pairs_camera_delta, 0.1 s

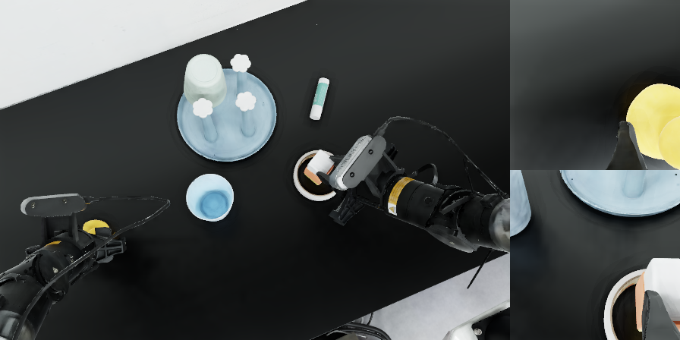R 122 -1 698, -56 -26 78, 62 -76 20, 26. L -271 112 727, -3 -10 99, 100 -9 2, 45. Camera 765, 0 -25 -97

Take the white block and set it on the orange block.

R: position x=+0 y=+0 z=+0 grip=-4 | L: position x=+4 y=-1 z=+1 rotation rx=+0.2 ry=+0.4 rz=+0.7 grip=-1
